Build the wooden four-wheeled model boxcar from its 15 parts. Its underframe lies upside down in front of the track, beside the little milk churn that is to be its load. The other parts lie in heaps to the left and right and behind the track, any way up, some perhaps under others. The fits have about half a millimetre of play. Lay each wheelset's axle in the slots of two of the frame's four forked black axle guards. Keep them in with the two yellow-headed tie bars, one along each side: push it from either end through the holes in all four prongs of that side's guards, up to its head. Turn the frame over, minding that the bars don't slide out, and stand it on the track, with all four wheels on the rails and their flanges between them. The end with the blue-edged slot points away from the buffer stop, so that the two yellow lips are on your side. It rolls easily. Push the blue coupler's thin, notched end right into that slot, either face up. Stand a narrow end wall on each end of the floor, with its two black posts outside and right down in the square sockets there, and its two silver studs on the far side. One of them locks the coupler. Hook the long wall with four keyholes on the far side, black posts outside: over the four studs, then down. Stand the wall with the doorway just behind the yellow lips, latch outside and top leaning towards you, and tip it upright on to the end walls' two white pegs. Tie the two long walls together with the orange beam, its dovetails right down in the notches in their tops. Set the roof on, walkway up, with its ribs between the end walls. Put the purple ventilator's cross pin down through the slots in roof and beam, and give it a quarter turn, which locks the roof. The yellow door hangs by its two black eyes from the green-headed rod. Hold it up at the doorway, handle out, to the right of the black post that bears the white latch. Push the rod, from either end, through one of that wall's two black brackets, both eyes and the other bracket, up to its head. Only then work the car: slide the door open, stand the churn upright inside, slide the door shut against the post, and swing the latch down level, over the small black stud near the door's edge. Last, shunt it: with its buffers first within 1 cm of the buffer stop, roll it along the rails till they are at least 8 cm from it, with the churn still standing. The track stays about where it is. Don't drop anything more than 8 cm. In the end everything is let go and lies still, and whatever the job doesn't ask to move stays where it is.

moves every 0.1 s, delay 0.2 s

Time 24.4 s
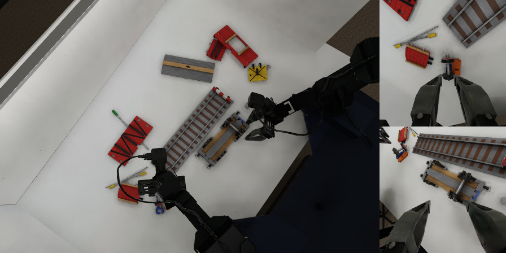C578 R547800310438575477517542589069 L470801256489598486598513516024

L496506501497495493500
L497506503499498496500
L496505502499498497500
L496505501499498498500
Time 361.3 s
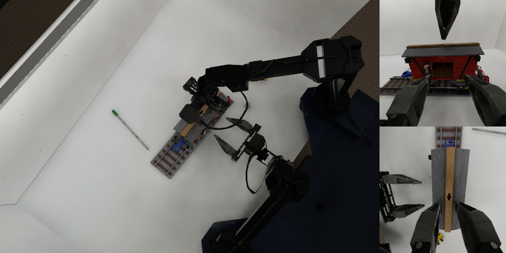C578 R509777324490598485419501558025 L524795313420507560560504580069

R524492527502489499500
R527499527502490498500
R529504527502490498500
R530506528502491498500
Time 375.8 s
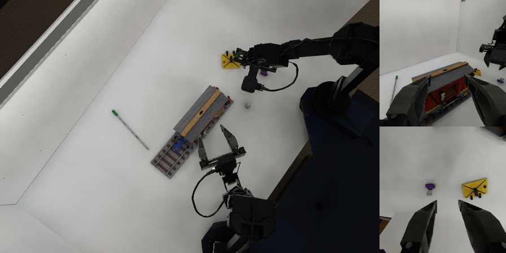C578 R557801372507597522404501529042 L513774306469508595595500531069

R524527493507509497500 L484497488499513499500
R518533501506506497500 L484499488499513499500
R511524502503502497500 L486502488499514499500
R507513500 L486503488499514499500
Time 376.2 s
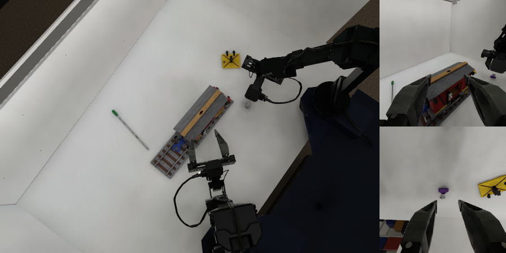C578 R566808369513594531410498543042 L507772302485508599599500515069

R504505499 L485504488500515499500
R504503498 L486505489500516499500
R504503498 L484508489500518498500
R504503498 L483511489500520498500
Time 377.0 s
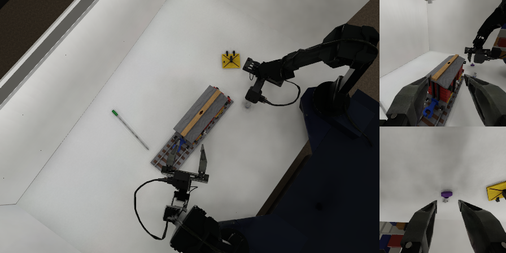C578 R567811369515594532410500543042 L498777294526508596596497474069

L495512497500509499500
L496511498500507499500
L496510499500505499500
L496509499500505499500
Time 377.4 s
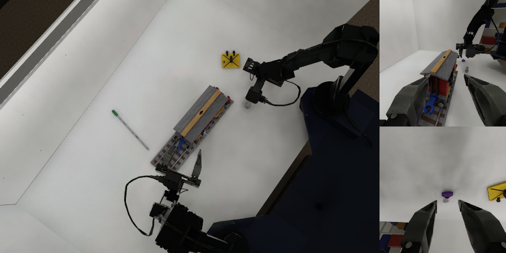C578 R568811369515594532410500543042 L497781293538508592593496462069

L496509499500505499500
L495509499500505499500
L495506499
L496503499
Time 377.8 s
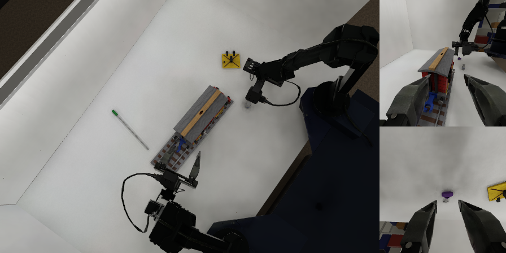C578 R568811369515594532409500543042 L497784293545507589589496455069

L496502499
L496501500
L496501500
L496501500
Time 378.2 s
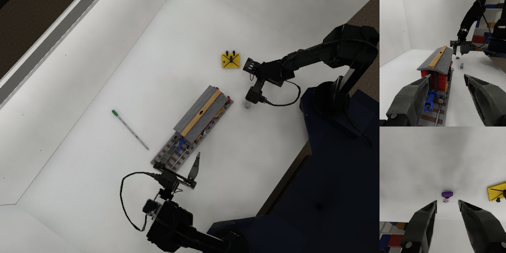C578 R568811369515594532409500543042 L497785292547507588588495453069

L497501500
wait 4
R501507504497500499500
R501513507495499497500
R501512508496500497500
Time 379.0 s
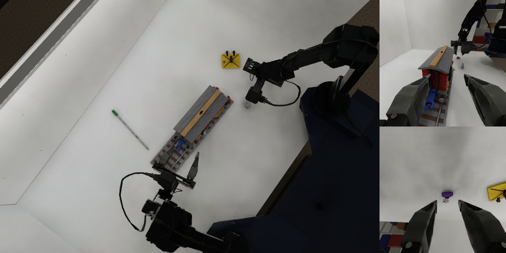C578 R568812369515594531409501541042 L496785292546507588589495454069

R500511508
R499510506
R499508505
R499506506
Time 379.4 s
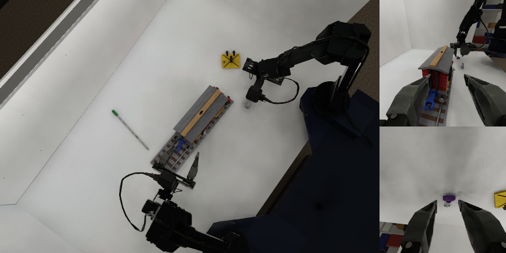C578 R569816370518594527409506541042 L496785292546507588589495454069

R500507506
R501507506
R500505505
R500505503
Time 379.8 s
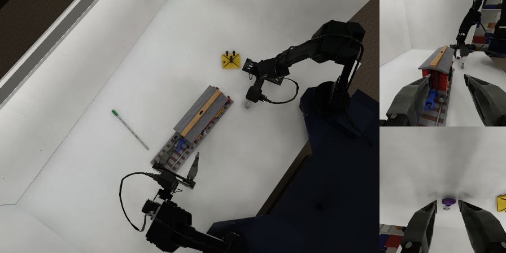C578 R569818371518594527409506540042 L496785292546507588589495454069

R500505503
R500504503
R500502503
R500500503
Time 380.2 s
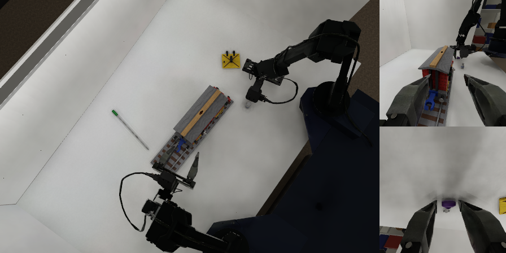C578 R569820372518594527409505540042 L496785292546507588589495454069

R500500503
R500500503
hold
hold
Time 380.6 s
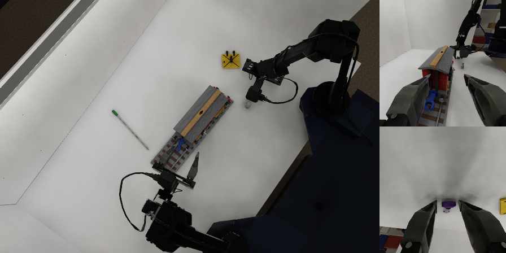C578 R569820372518594527409505541042 L496785292546507588589495454069

R498499501
hold
hold
hold
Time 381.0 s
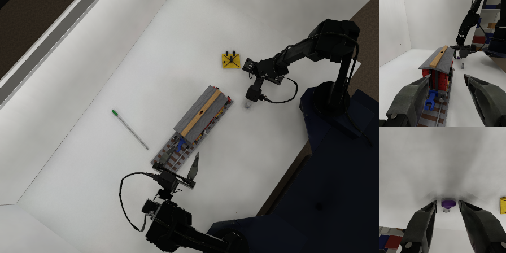C578 R569820372518594528409505541042 L496785292546507588589495454069

R500500499499500500460
R500500499499500500460
R500500500500500499473
R499500500500500500475
R500500500500500500475
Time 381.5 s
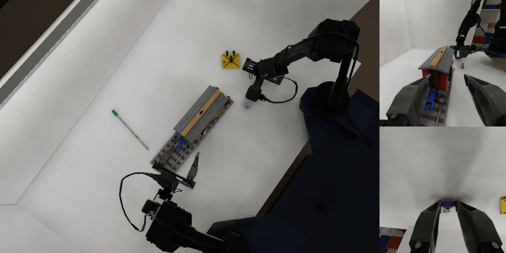C578 R569820372518595527409505541026 L496785292546507588589495454069

R500500500500500500475
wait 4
R500484500
R500468500
R499463500499503503490
R499466499499506505490
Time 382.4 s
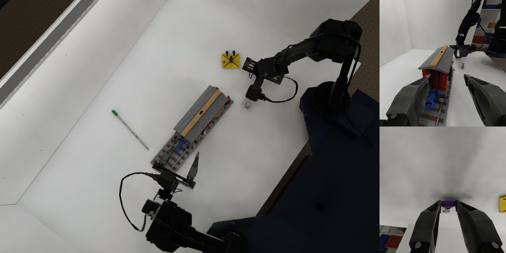C578 R569816372518595527409506541026 L496785292546507588589495454069

R498477499498511510490
R498485499497514514490
R498490497496516517490
R498491495496516517490
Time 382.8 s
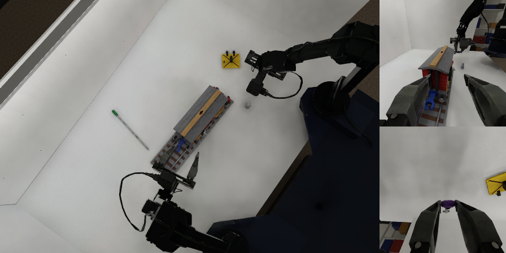C578 R568807372511597523413497550026 L496785292546507588589495454069

R497491493497515518490
R495490492498514518490
R494490491498514518490
R492489491497514519490
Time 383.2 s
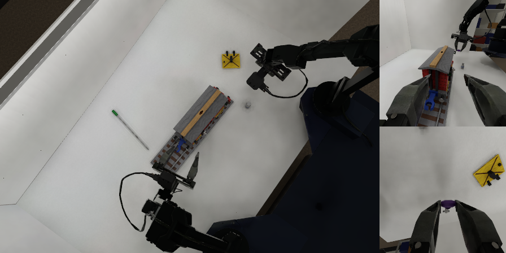C578 R566803371495598520424484563026 L496785292546507588589495454069

R489488490497513520490
R488487488498512521490
R486486486498511521490
R484484484498510521490
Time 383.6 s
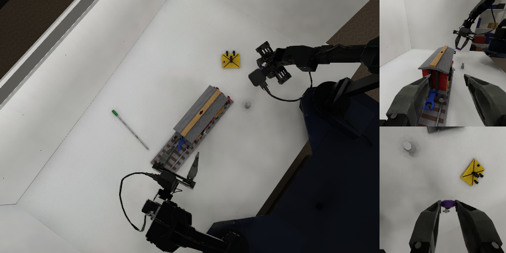C578 R562799368475595520441469575026 L496785292546507588589495454069

R481483481497508521490
R478482479497507522490
R476481478496506522490
R473479476495505522490
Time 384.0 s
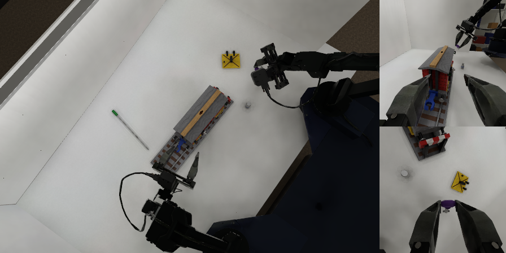C578 R556793363453586522460457581026 L496785292546507588589495454069

R470478473494505522490
R468476471493505522490
R469478471493504519490
R471480473493505516490
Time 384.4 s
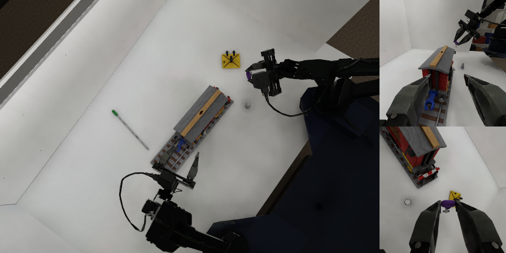C578 R546784355432571521477453585026 L496785292546507588589495454069

R473482476492506514490
R471482478491507513490
R469481478491507513490
R468480476491507513490
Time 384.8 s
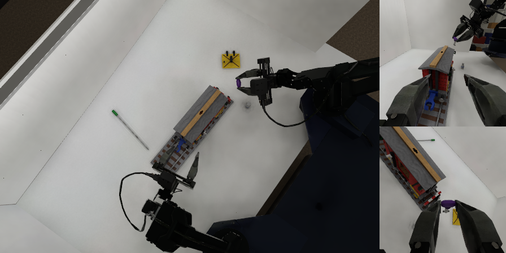C578 R535776345419556519491456590026 L496785292546507588589495454069

R477486483494505509490
R476487483494506508490
R473485481493509508490
R470484477492509509490
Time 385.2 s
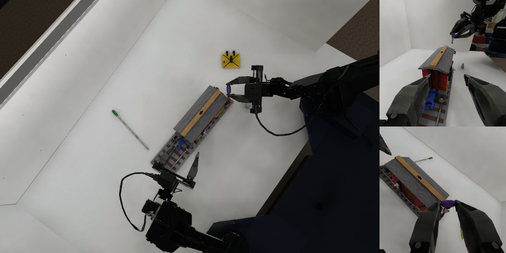C578 R526771339415548521503463593026 L496785292546507588589495454069

R469484475492512510490
R468484475491516510490
R478488481493512507490
R481491483493514506490
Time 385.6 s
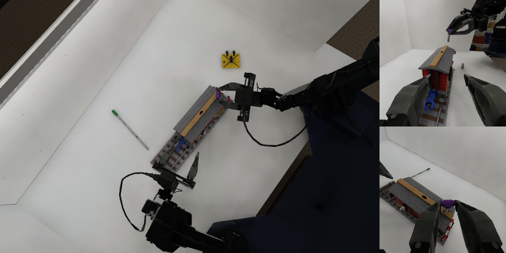C578 R516766331414541530520473594026 L496785292546507588589495454069

R480493486492517506490
R485494487494512505490
R487496488494514504490
R487498490493518504490
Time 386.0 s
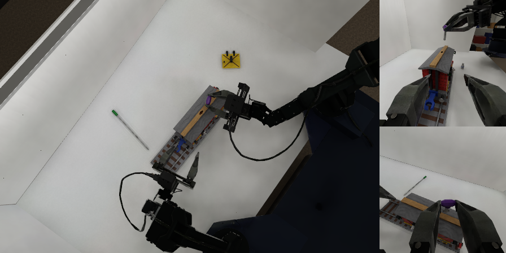C578 R510764326417539541536481591026 L496785292546507588589495454069

R489500489493521503490
R491502490492522502490
R495504494494516501490
R497505496497509501490
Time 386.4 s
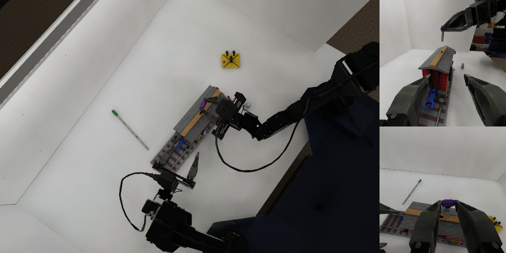C578 R506765324429541557558488581026 L496785292546507588589495454069

R498505496498505502490
R498504496499504502490
R497505496499504502490
R497505496498504502490
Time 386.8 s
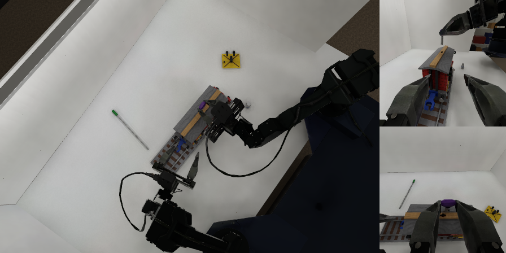C578 R506768324434543562565490575026 L496785292546507588589495454069

R497501496
R498498496
R498496496
R498495496
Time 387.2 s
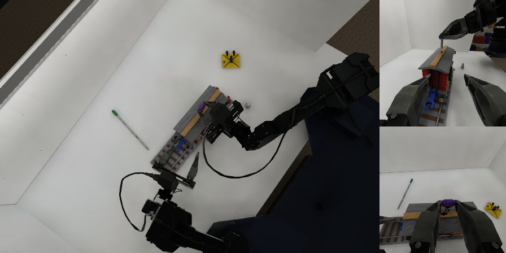C578 R506770324437544565568491573026 L496785292546507588589495454069

R498495496
R498496496
R498496496
R498497498
R499498499
hold
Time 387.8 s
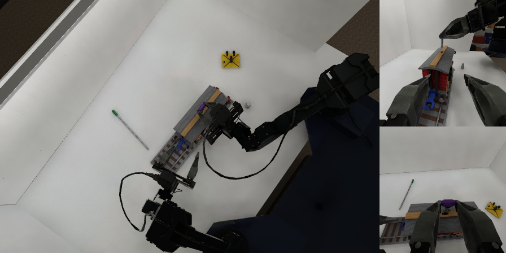C578 R506769323436543564568492573026 L496785292546507588589495454069

hold
R500503500
R500506500500500499490
R500507500
R501508500500500498490
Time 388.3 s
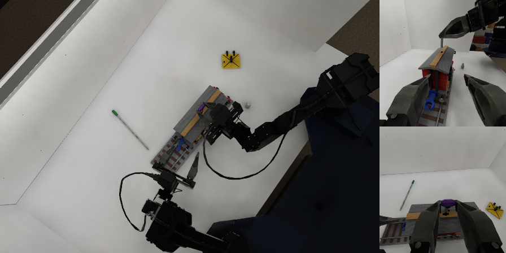C578 R505769323436543564568492573026 L496785292546507588589495454069

R501509500
R501508501
R500506500
R500504501
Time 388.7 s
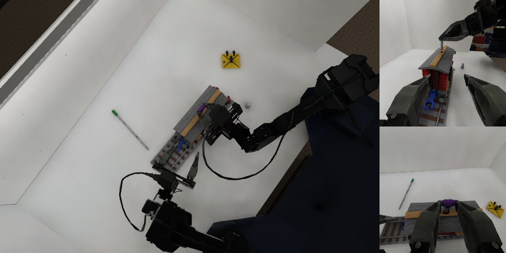C578 R505772323437543564568492573026 L496785292546507588589495454069

R501503501
R501502501
R501502501
R501502501
R501502501
R501502501
R501501501
R501501501
R501501501
R501501501
R501501501
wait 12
R500501501
R500502500
R500503500
R500502500
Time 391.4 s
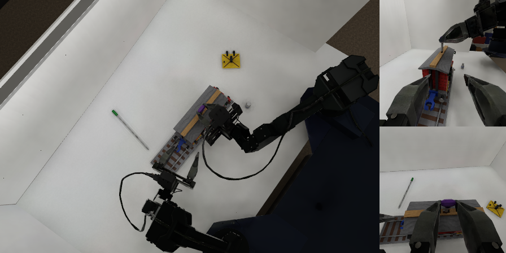C578 R506773323437544564568491573026 L496785292546507588589495454069

R500502500
R499503500
R499503500
R499503500
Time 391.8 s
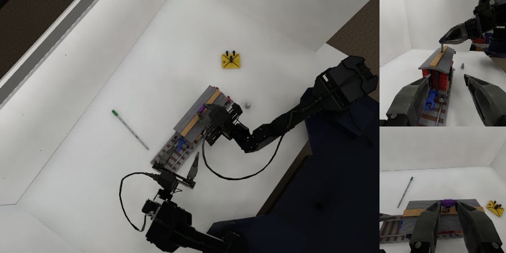C578 R506774323437544564568491573026 L496785292546507588589495454069

R500502499
R500502499
hold
hold
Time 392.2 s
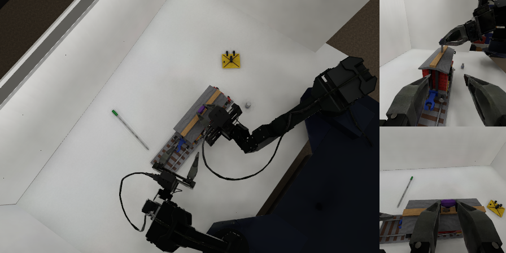C578 R506774323437544564568491573026 L496785292546507588589495454069

hold
hold
hold
R500502500
R500505500
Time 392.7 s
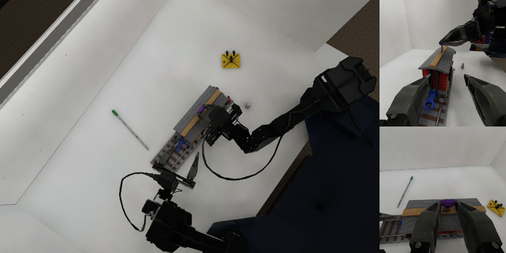C578 R506775323437544564568491573026 L496785292546507588589495454069

R500506500
R500506500
R500506500
R500506500
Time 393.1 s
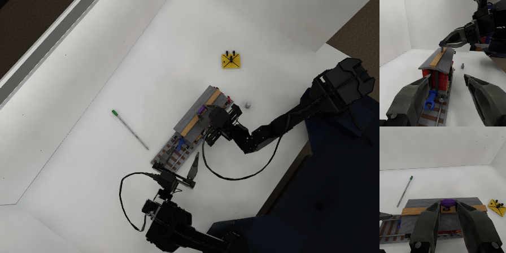C578 R506776323437544564568491573026 L496785292546507588589495454069

R500506500
R500506499
R500506499
R500506500
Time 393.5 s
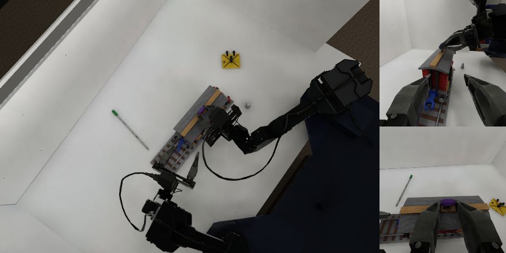C578 R506778323437544564568491573026 L496785292546507588589495454069

R499505500
R500506500
R499506500
R500506501
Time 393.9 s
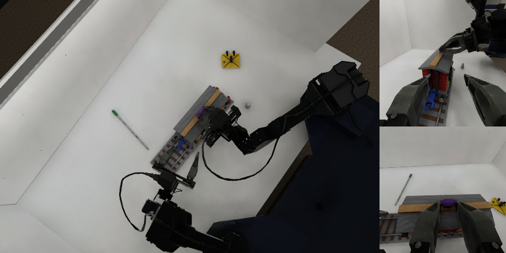C578 R506780323437544564568491573026 L496785292546507588589495454069

R501505500
R500500500
R500500500500500500490
hold
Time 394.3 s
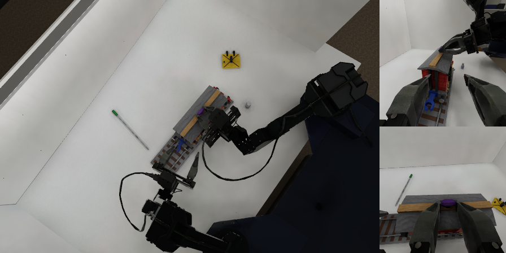C578 R505781322437543564568492573026 L496785292546507588589495454069

hold
R500501500500500500514
R500501500500500500510
R500500500500500500507
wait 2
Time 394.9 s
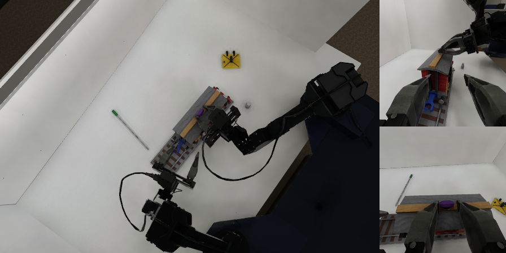C578 R505781322436543564568492573035 L496785292546507588589495454069

hold
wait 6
R504488496 L502499499497496507460
R507476493 L503497498493492513460
R509472491499494499500 L505495498492492518473
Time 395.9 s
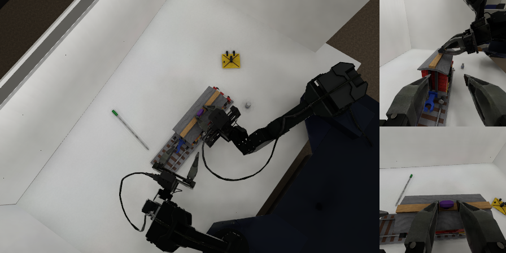C578 R505781323437543564568492573035 L496785292546508589589496455062

R509474489498488500500 L507495498491492520492
R509480498497482499500 L509495500492494521500
R509483506497478498500 L509495500492495521500
R512487520498479496500 L509495501493496520500
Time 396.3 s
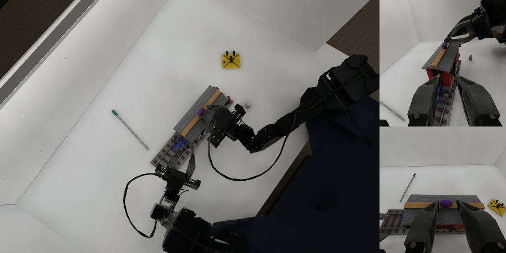C578 R509774320431546556560491580035 L497783292531527591592514464029

R517491531499481495500 L508495502494497519500
R515494527499485496500 L506496502495498514500
R516498527499489497500 L506497502496499512500
R518501528500490496500 L506496503496499513500
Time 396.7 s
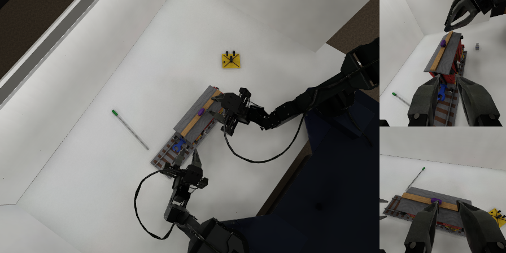C578 R515771329424552538540492591035 L499781292520539590589532466029

R520502533501491496500 L507496503496499514500
R514501524501494497500 L506497503497500510500
R515503523501496497500 L505497503497500509500
R518505525501496496500 L505496504497499511500
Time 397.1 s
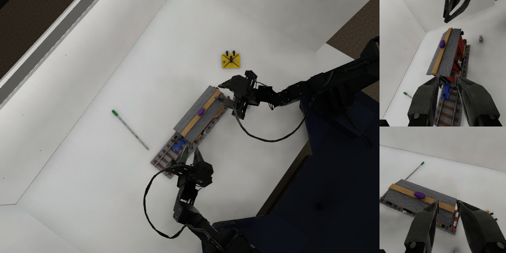C578 R520772338423556531531491595035 L500780293513545588584543466029

R521506534501497495500 L507494505497500513500
R515504526501498497500 L507497504497500509500
R515505524500498496500 L506496505497499509500
R518508524500498495500 L506494507496499511500
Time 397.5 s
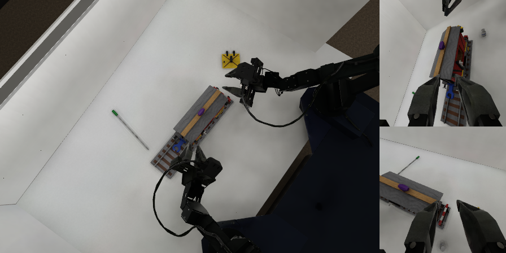C578 R527773349425560528528490596035 L501778294505549587576554465029

R522509532500499494500 L507492509495500512500
R516507524500500496500 L506495507497500508500
R516507522499499495500 L504492511496499509500
R519509524499497493500 L504488515495498510500
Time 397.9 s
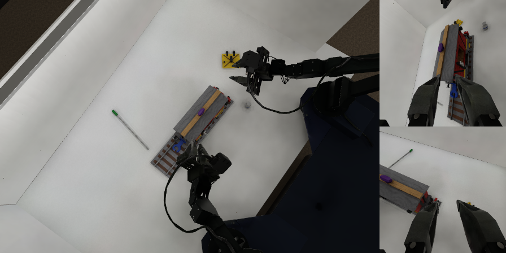C578 R534776358428564527526489596035 L504776296499554584569562462029

R525511532498498492500 L508485517494499512500
R518508523498499494500 L506489513496499509500
R518509519497496493500 L505488516494497507500
R520511519495492491500 L505486520491495507500
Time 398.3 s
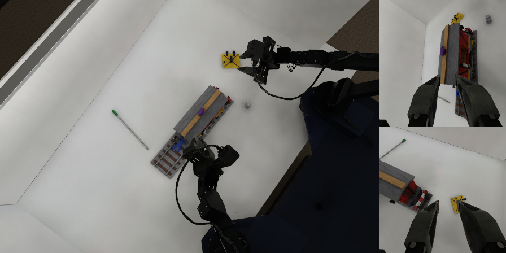C578 R540778366432569524524489597035 L505773299491558581561567459029

R522510524495493491500 L508484522490496507500
R519509517493490491500 L509485523486495505500
R516508507492484491500 L507485526483493503500
R509505503495488494500 L507489526480492499500
